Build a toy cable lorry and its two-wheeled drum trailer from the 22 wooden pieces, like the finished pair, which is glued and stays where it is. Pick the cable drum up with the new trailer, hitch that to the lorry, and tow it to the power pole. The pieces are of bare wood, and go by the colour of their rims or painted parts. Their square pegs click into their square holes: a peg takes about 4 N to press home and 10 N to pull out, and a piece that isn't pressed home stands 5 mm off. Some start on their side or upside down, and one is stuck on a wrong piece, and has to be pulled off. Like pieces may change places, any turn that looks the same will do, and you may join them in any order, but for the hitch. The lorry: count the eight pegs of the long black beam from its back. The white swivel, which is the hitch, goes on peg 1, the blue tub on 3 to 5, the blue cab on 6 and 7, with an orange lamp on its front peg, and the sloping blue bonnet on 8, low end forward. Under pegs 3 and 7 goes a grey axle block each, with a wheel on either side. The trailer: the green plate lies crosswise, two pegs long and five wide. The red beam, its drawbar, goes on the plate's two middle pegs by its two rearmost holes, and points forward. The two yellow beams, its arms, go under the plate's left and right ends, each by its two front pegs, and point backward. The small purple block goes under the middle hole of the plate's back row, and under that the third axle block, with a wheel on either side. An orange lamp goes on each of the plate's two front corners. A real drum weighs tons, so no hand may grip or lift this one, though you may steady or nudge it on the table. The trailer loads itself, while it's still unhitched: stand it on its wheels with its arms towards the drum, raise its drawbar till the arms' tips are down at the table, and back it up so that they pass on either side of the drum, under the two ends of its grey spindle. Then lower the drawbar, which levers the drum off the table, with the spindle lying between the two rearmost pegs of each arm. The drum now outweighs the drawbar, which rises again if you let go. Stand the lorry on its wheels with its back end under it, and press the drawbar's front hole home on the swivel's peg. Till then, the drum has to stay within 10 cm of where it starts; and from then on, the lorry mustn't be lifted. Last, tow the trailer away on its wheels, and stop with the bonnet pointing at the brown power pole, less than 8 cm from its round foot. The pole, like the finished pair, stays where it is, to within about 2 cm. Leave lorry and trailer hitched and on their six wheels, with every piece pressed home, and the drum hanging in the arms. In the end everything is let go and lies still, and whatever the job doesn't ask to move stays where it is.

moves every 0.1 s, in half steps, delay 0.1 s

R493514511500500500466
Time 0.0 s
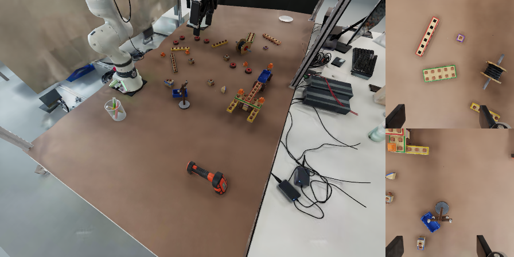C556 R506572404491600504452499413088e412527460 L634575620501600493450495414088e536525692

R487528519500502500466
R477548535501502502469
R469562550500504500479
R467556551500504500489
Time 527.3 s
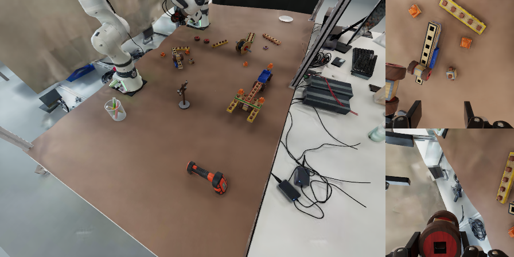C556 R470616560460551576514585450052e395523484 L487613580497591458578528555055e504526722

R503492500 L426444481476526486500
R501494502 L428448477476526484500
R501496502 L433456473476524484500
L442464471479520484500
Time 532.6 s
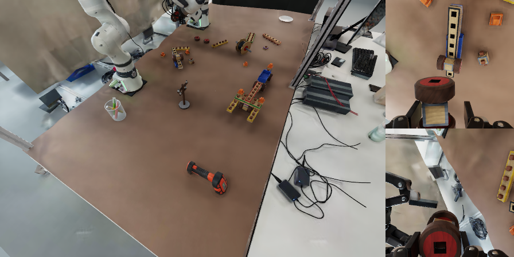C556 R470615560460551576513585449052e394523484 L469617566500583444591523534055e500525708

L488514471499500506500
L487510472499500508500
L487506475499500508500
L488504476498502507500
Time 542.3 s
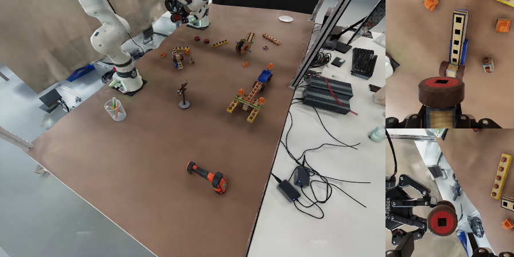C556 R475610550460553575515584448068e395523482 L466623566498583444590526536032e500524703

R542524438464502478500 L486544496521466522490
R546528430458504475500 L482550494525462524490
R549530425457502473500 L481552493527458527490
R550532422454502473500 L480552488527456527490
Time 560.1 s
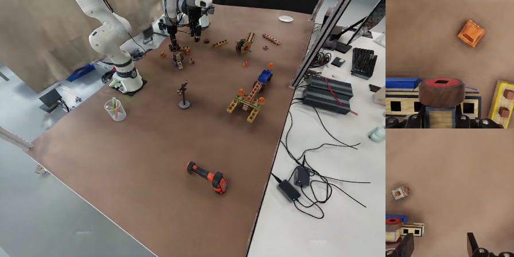C556 R499628504499600500536501407068e386524490 L458674563499600501473499596032e521547645

L497518503
L494516502
L493514501
L492512499498502501514
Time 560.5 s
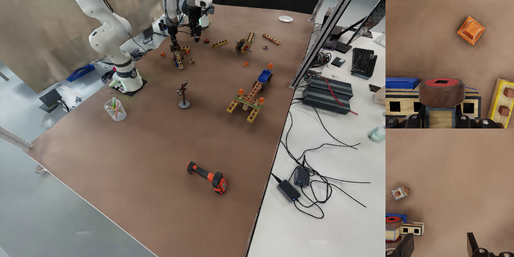C556 R499628504499600500536501407068e386524490 L459675564500600501473499596032e521547645

L492512499498500501514
L493510498498500501514
L495508497498500501508
L499508496
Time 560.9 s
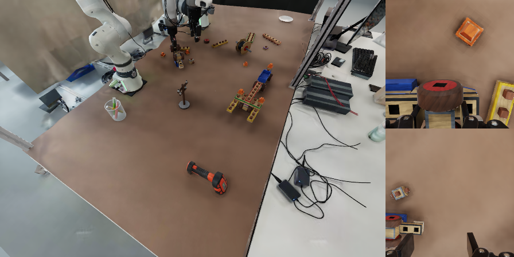C556 R499628504499600500536501407068e386524490 L458676564500600501473499596046e521548644

L501504494
L502502496
hold
hold
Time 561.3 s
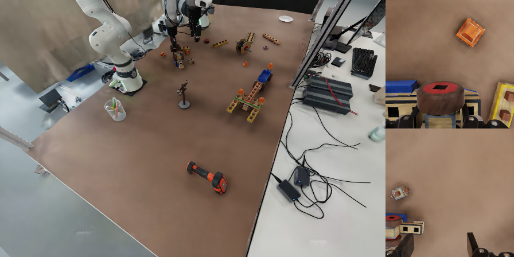C556 R499628504499600500536501407068e386524490 L458677564500600501473499596046e521548644

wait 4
L500480500
L502464499
L507436502
L516410507501496502500
L520414515
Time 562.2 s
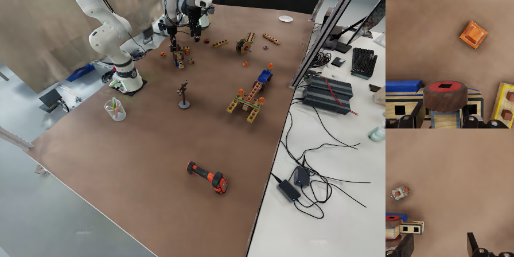C556 R499628504499600500536501407068e386524490 L458674562499600499472501596046e521547645

L543418529506494498500
L563426541507492496500
L576434554507488496500
L591448562507486496500
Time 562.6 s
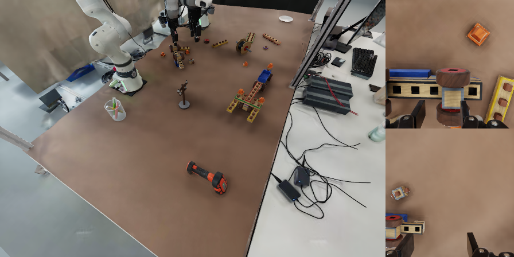C556 R499628504499600500536501407068e386524490 L462663561498600498467501594046e523541651

L600462567507484496500
L603474570507484496500
L574482561506490498500
L570488556504490499500
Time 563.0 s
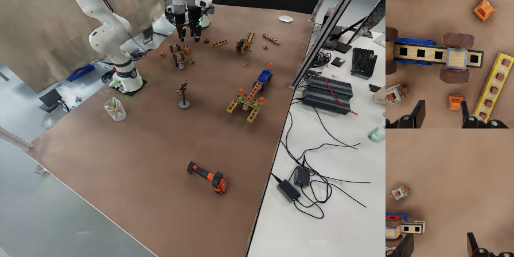C556 R499628504499600500536501407068e386524490 L476658566499600499458500591046e524535660

L569490554503488500500
L579494557501486502500
L563494547501490502500
L568494547500488500500
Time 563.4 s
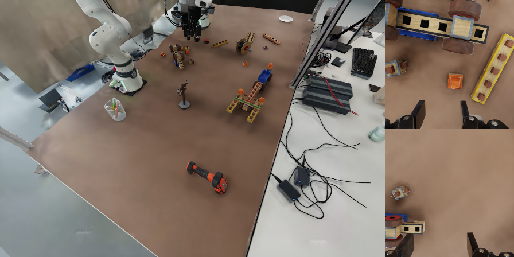C556 R499628504499600500536501407068e386524490 L486657570500600501451499587046e524531667

L572492549500488500500
L580494553501484502500
L564494546500490500500
L568494544498488501500
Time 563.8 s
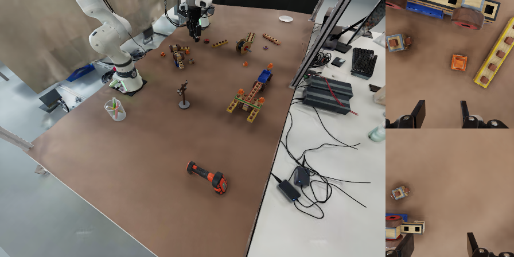C556 R499628504499600500536501407068e386524490 L497657574500600501444499583046e523528673

L573494546498488501500
L584494550498486501500
L566494541500490500500
L569496542500488500500
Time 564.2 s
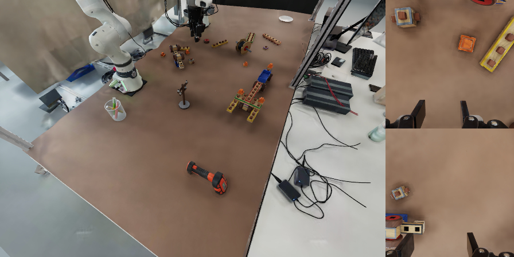C556 R499628504499600500536501407068e386524490 L508657579500600501438499578046e522526678

L570496543500486500500
L580496545498484501500
L562496540498490501500
L566496541498488501500
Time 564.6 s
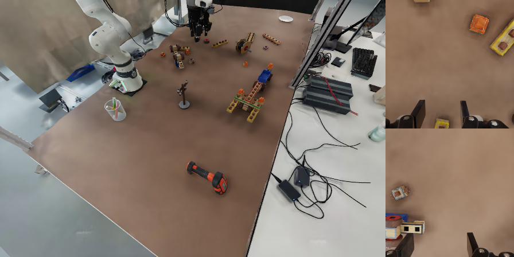C556 R499628504499600500536501407068e386524490 L519657582500600501431500573046e520525682

L567496543500488503500
L578498547500484503500
L560498538500490503500
R496506511500502500486 L563498538498488501500
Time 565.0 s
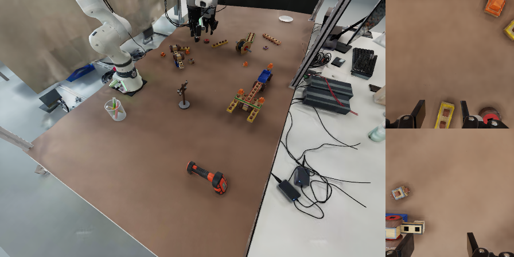C556 R499628504499600500536501407068e386524490 L530657586500600501426500567046e519524685

R494510521500502500486 L563498538498488501500
R489516530500504500490 L574498542498484501500
R491514526 L555498538500490503500
R485526544499508498500 L559498537500488503500
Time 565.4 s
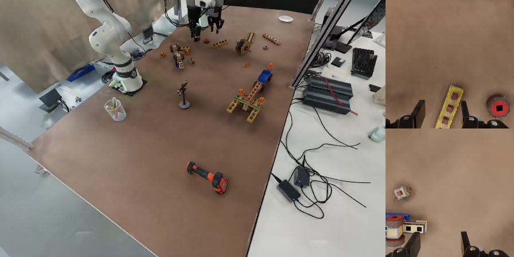C556 R498628506499600500537501407053e386524490 L541657590501600501421500561046e519524687

R479536562500510497500 L560498538498488504500
R477538566500510497500 L559498537498488504500
R473544574499510496500 L554498536498488504500
R472546578501510494500 L545498532498490504500
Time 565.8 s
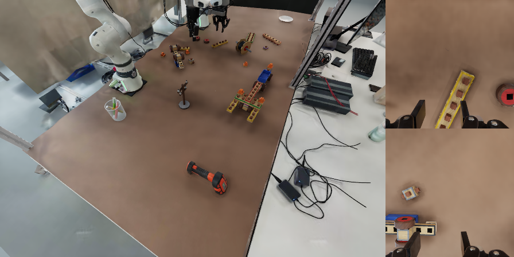C556 R495632515498600500534501406053e386524490 L553657594501600501416500554046e520524688

R470550582501512494500 L537498529498492504500
R477542563502510496500 L525498524
R476538565502512496500 L518498521498496501500
R477536569502512496500 L513498518
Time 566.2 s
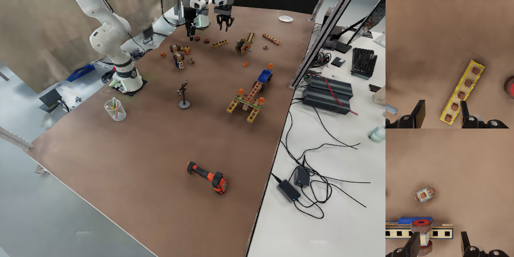C556 R491637526498600500532500405053e387524491 L559657597501600501413500550046e521524688

R473536580502514496500 L513498518498498501500
R477532566502512496500 L510498518
R477526572502512496500 L506500516
R476520575502512496500 L500500516
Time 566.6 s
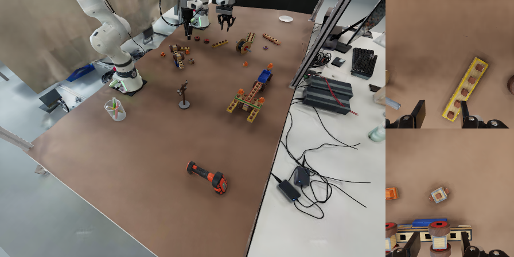C556 R487640536498600500528501404053e388525492 L561656597501600501412501548046e522524688

R472518586500512497500 L496500514
R479512572500510497500 L496500514
R482508575500510497500 L496500514
R483506577499510496500 L496498511
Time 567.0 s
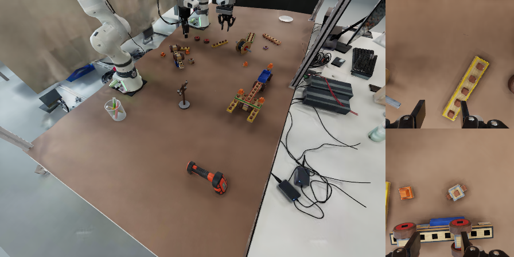C556 R482642547498600500525501403053e389525492 L561657598501600501412501548046e521524688

R479506588499510496500 L496498508
R485506572502510496500 L498498504
R483504577502510496500
R482504578503510497500
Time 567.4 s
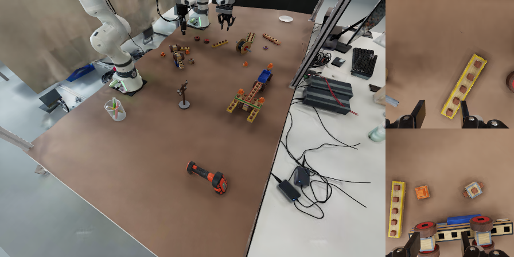C556 R479642558499600500521500402053e393525492 L561656599501600500413500549046e520523689

R478506589500510497500
R482506575502508499500
R482516578504510499500
R483526579506512501500
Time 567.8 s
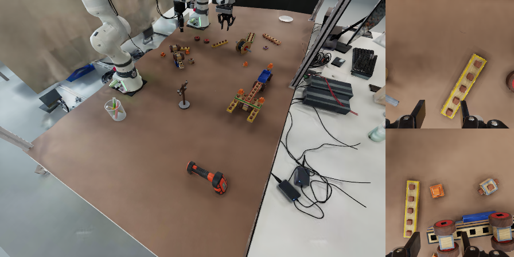C556 R475642568500600498518498402053e399525491 L561656599501600500413500549046e520523690

R478534589506512501500
R479530578505510503500
R478550570507508505500
R483568558507508505500
